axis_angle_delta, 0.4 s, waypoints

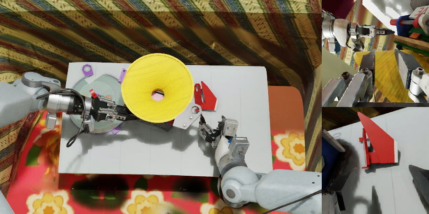R 445 -144 56, 76 20 -61, 5 -97 -25, 72. L 408 100 150, -5 -94 -33, 73 19 -65, 26. Camera 117 -5 1316, 27 2 -96, 7 -100 0

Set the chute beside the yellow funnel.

right position: 0.0 0.0 0.0; gripper: 7.2
left position: -3.7 -3.9 0.7; rotation: -0.61 0.57 0.56 25.1; gripper: 2.6
